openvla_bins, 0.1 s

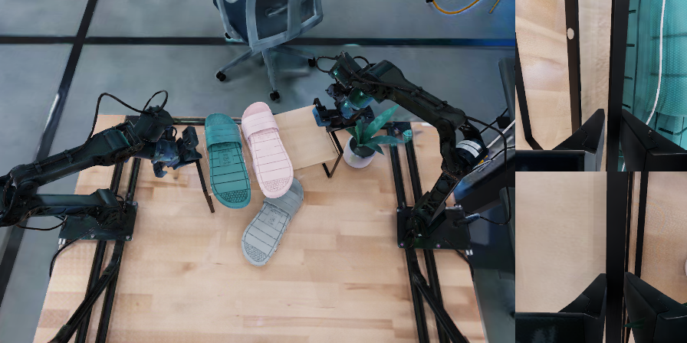R 214 -123 1000, -32 42 85, 91 -11 39, 11. L -170 -40 963, 67 12 73, 68 -49 -55, 9. Camera 1031, 0 -42 -91

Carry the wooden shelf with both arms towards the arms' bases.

128 127 125 129 129 128 0 128 127 125 128 128 128 0
